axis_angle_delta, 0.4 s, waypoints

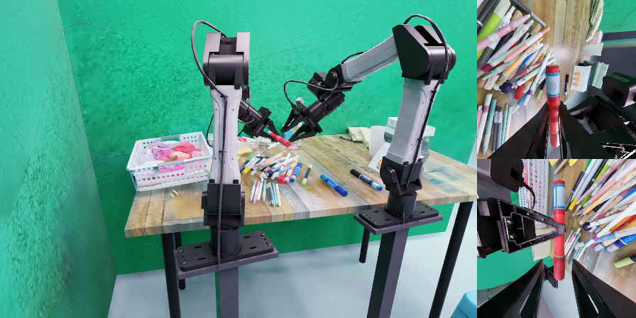R 306 -64 164, 17 76 -62, 1 -63 -77, 42. L 355 -39 145, -1 -76 -64, 1 -64 76, 15. Camera -524 371 421, 89 -29 -35, -31 -95 -1

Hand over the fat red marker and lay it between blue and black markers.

right position: 0.0 1.9 -2.0; rotation: -0.33 0.79 -0.52 2.4; gripper: 4.2
left position: 0.0 0.0 0.0; gripper: 0.0
